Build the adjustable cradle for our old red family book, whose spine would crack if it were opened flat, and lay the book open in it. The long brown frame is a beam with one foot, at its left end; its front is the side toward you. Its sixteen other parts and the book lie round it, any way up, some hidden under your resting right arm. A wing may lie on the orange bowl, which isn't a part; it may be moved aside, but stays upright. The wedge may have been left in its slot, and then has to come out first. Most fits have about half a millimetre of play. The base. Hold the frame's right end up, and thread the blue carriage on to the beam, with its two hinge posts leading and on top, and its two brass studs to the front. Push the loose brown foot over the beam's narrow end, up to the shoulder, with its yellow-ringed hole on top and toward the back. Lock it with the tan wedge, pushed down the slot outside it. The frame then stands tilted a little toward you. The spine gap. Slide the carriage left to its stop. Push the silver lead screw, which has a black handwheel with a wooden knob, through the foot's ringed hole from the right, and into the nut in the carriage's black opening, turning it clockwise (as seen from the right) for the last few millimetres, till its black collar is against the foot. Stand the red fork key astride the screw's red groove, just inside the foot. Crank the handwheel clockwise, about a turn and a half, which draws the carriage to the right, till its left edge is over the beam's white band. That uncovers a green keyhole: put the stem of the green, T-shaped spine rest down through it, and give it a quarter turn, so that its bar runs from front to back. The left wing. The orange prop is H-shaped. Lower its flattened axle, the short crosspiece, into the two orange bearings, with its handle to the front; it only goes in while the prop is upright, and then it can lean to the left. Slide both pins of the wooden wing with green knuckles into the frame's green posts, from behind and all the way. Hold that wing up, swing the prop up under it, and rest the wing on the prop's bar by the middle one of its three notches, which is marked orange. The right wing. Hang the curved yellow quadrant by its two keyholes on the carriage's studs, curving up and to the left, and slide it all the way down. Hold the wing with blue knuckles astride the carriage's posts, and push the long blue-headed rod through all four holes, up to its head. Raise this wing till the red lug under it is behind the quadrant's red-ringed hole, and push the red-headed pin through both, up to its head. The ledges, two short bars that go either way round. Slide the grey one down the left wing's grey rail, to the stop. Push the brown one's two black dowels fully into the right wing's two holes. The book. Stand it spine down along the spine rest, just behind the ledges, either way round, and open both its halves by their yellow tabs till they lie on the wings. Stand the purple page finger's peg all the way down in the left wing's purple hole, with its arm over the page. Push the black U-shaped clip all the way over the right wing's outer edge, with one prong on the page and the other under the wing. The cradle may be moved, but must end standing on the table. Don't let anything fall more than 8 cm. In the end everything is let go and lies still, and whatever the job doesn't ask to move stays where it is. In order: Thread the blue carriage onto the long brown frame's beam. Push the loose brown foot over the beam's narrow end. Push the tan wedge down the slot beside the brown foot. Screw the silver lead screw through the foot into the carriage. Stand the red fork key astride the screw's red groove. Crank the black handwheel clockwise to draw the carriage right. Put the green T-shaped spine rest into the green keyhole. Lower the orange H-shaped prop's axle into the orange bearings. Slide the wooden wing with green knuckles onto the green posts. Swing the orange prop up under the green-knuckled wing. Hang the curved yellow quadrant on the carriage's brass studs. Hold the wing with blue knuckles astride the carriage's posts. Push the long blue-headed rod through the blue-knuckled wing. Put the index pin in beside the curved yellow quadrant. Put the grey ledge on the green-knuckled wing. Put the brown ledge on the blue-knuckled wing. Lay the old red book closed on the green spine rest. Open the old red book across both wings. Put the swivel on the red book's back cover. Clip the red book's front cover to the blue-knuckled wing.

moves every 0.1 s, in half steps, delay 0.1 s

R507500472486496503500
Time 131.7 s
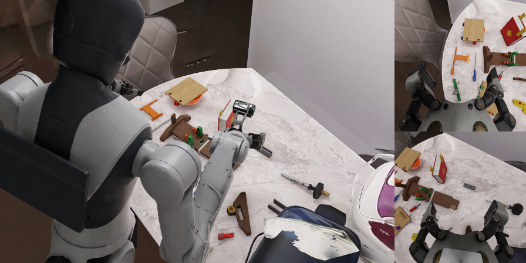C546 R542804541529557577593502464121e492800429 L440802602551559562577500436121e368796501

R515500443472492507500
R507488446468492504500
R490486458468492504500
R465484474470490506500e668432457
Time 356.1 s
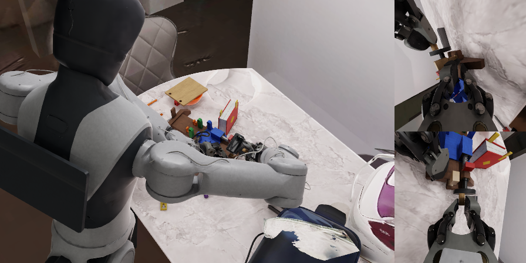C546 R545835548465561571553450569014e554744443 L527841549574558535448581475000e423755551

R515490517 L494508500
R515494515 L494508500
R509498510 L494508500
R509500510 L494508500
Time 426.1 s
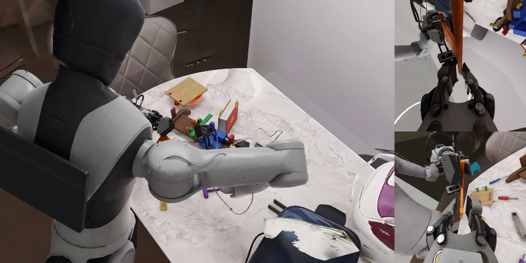C546 R476802527420503560549562562022e555736450 L481792537593519469518551584008e346779534

R515500489
R529498478
R544500490498506502500 L513488525502494508493
R548502503498512504500 L525476551507488516493
R547502510498514506500 L531460558509488514493e543510522
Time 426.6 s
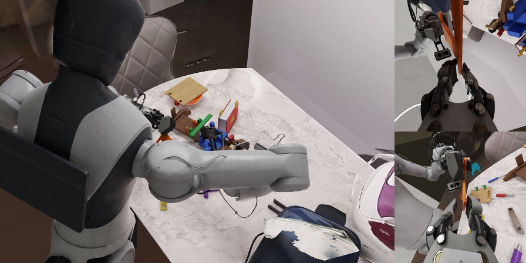C546 R482802524421502562549563560022e555735446 L483792540593525472512551585008e348779535

R541504522497518510500 L531462562509486516493e551514517
R540508536495522510500 L533466564509484518493
R530508534496518508500 L529470555509486516493
R532506540497520510500 L529476555511486519493
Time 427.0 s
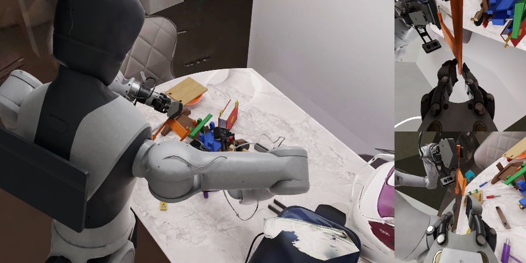C546 R491802530430498572552568552022e555737445 L488786553591538484496547588008e357781541

R541508550495526514500e496524506 L531484558511482525493e570498530
R524506531496516508500e498520500 L522484537509490514493e551506511
R524508531497516510500 L522486533507488512493
R540508546495526514500 L521500551509480524493
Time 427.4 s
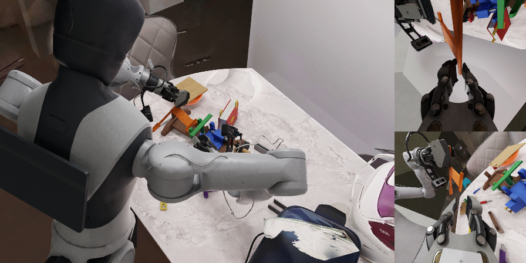C546 R498803538442495581553573543022e555740447 L493784563585552496480539590008e367780546

R524506531496516508500 L518492529509490514493
R502504508 L517496527509490516493
L516508541509482526493
L522504543511482527493
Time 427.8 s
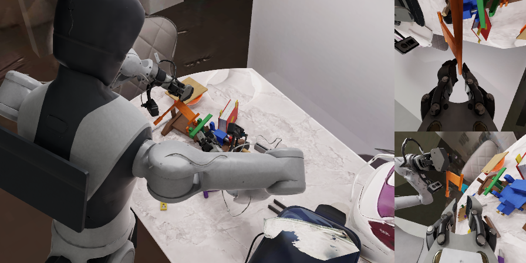C546 R502803543450494586553577536022e554741449 L496786572576564509464530588008e376776552

L522506543511482527493
L522508543513480527493
Re500506492 L520510543514480529493
Re499506490 L518514539512480529493
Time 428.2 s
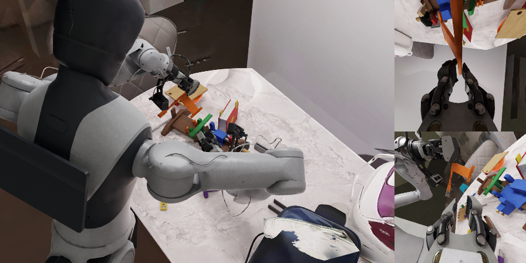C546 R502803543450494586553577536022e554741449 L499788581558577526446513583008e389768558

L518514539511480527493e563434527
L516518535514480529493e563432521
L510520536516480531493
L509530526514480529493
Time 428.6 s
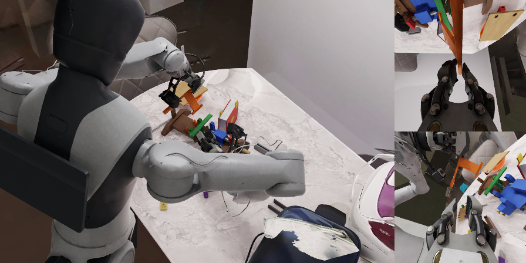C546 R502803543450494586553577536022e554742448 L502793589535585540433494574008e402757561

L505536522512480529493
L499546514512480529493
L497552510512478529493e570470468
L494554500509484524493e558480469
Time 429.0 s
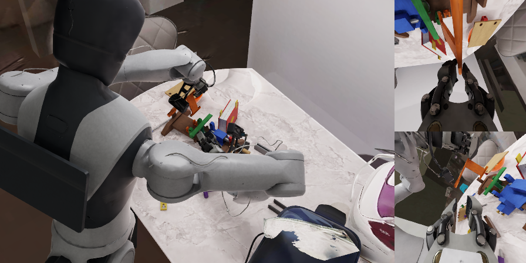C546 R502803543450494586553577536022e554742448 L502801593510586550426473561008e416751558

L494540500509490516493
L494534500505492512493
L496530498505494510493
L498524496502496508493
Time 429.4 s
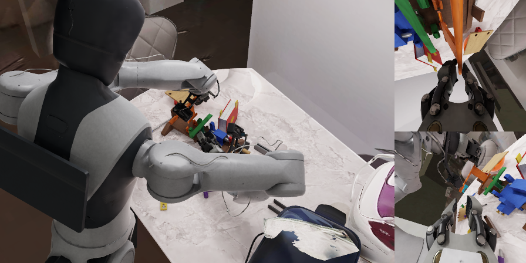C546 R502803543450494586553577536022e554742448 L501810594496584555425462553008e424749552

L500520498
L500516500
L500516500
L502516498
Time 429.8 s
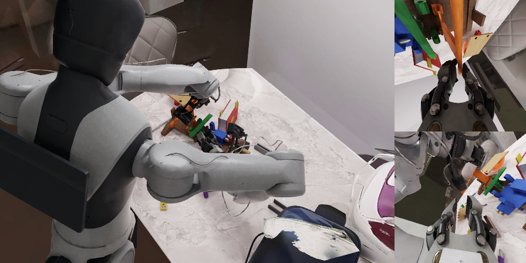C546 R502803543450494586553577536022e554742448 L500813594493583556425459552008e427750549

L502516498
L502516498
L502510498e504494500
L500504498e502490502
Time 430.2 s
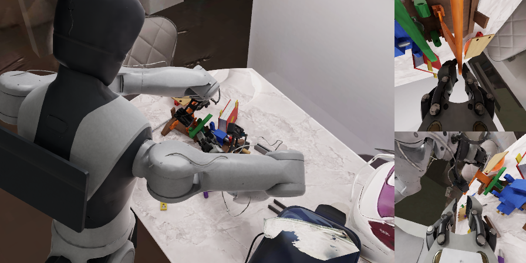C546 R502803543450494586553577536022e554742448 L501816594493583555425460552008e427751548

L500494504
L500496502
hold
hold
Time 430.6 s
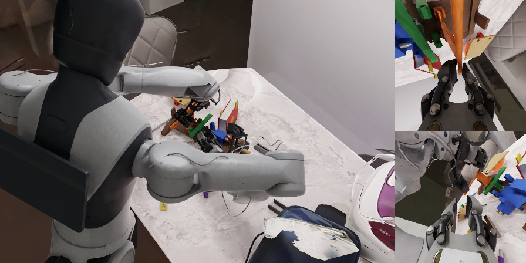C546 R502804543450494586553577536022e554742448 L501816594493583555425459552008e427750548

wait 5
L500506502502500500493
L498514504504500502493
L498516504
L500514500
L500510500
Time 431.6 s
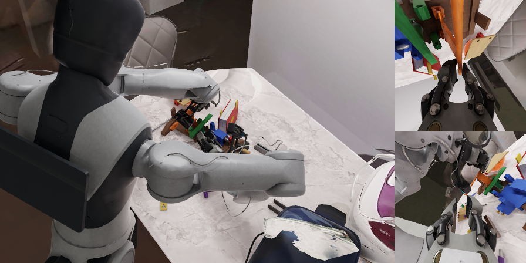C546 R502804543450494586553577536023e554742448 L500818594493582557425458551008e428751548

L500512500
L500512500
L500512498
L500512498
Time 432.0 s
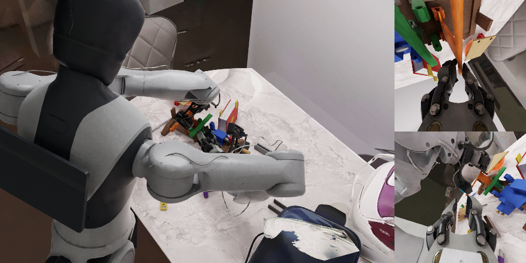C546 R502804543450494586553577536023e554742448 L501819595493582557425458551008e428751547

L502512498
L502512500
L500510500
L500508498
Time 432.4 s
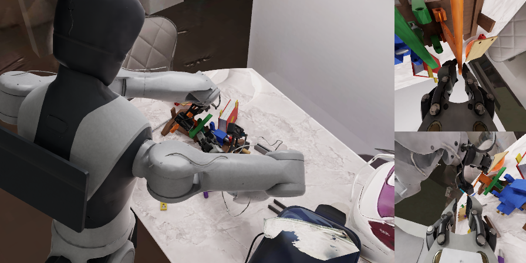C546 R502804543450494586553577536023e554742448 L501821595493582557425458551008e429752546

L500506498
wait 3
L500504498
L500504498500498502493
L500504498
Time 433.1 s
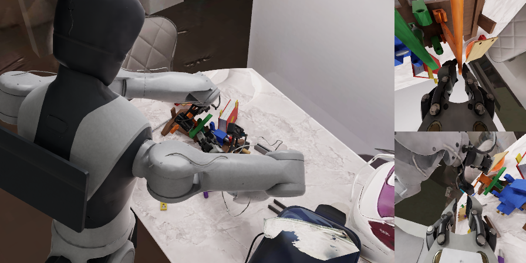C546 R502804543450494586553577536023e554742448 L501822595492582557425458551008e429752545

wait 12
L500500498
L500498498
hold
L498498498
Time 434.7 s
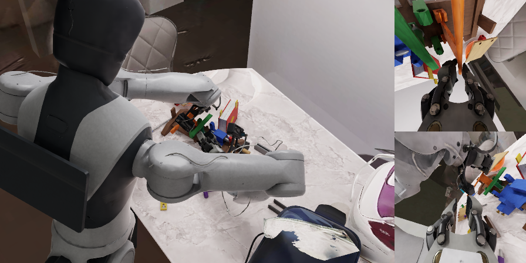C546 R502804543450494586553577536023e554742448 L501822595492582557425457551008e430752544

L500500498
L500502500
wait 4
L500498500
L502498500
L502498502
L502496504
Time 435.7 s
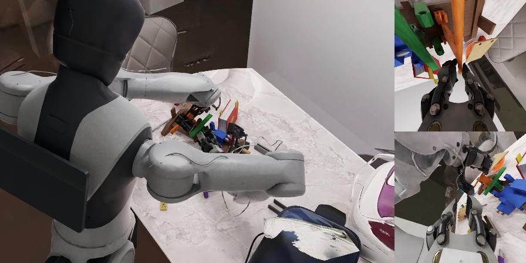C546 R502804543450494586553577536023e554742448 L501822594491582557425457551008e430752544

L502498504
L502500504
hold
hold
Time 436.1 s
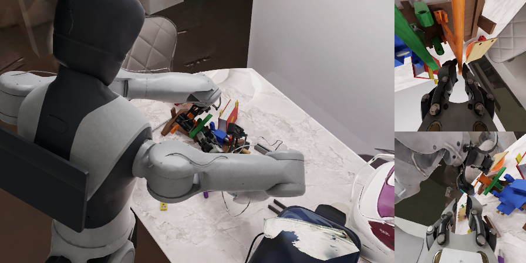C546 R502804543450494586553577536023e554742448 L501822594491582556425457551008e431752544

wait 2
L502498502
L502496502
L502496504
L504496504
L504498504
L504500504
L502500504
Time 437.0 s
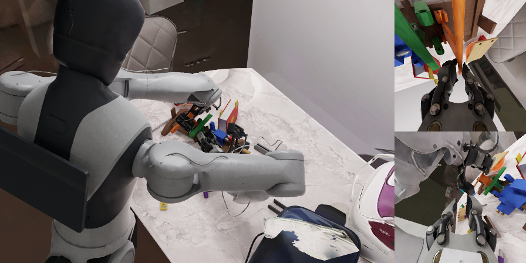C546 R502804543450494586553577536023e554742448 L501822595491582556425457551008e431752544

hold
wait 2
L500500504502500496493
L500500504502500494493
hold
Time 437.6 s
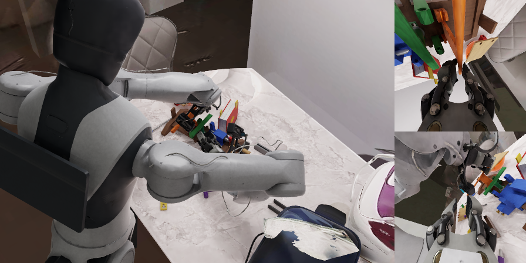C546 R502804543450494586553577536023e554742448 L501822595492582557425458551008e430752544

hold
hold
hold
L500500502502500496493
L500500504502500494493
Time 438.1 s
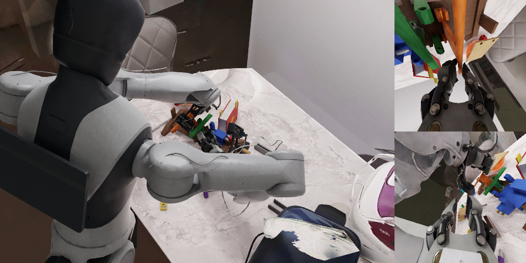C546 R502804543450494586553577536023e554742448 L501822595493582557424459551008e429753545

hold
hold
hold
hold
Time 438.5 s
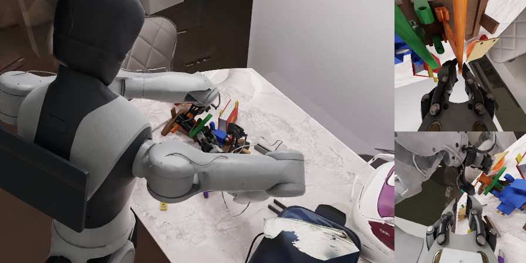C546 R502804543450494586553577536023e554742448 L501822595495582557424460551008e427754547

L494502506495502488493
L489502513487504477493
L483504517483504475493
L485504515485502479493
L490504509491500486493
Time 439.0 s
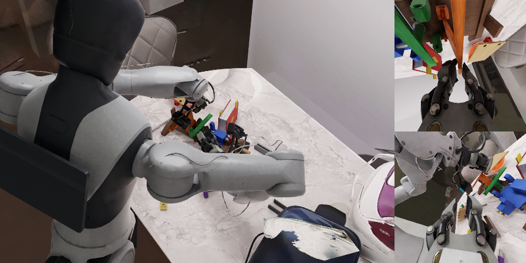C546 R502804543450494586553577536023e554742448 L500822597508587549421476556008e417757553

L490504507491502488493
L490504509489502485493
L490504507491500488493
L492504506491502488493e474526497
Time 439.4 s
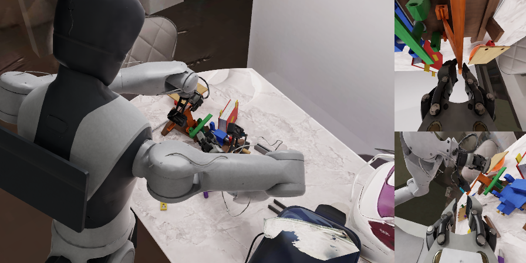C546 R502804543450494586553577536023e554742448 L498823598518589542419488558008e409761556

L492506508487502485493e468530496
L492506506489500489493
L496502502
L498502502
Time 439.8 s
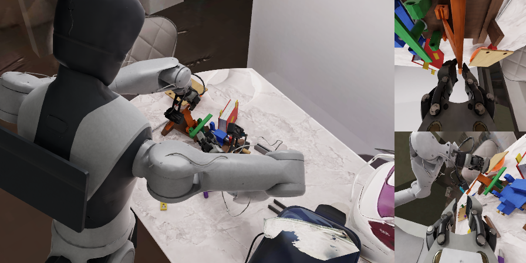C546 R502804543450494586553577536023e554742448 L497823599525590536420498560008e404765556

L498502502
hold
L494504504493502490493
L490508509485502481493
L487512511481502475493
L487512511479504473493
